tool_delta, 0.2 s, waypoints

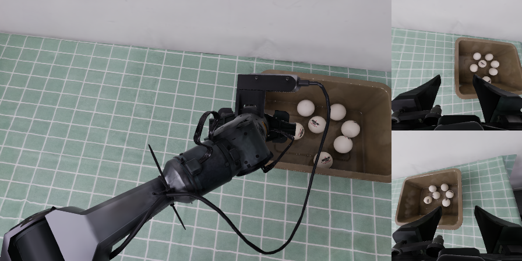R 420 585 210, -10 81 57, 96 23 -15, 69. L 108 582 261, 23 82 52, 97 -18 -15, 69. Camera 753, -1 93 38, 100 1 0

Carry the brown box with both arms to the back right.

done
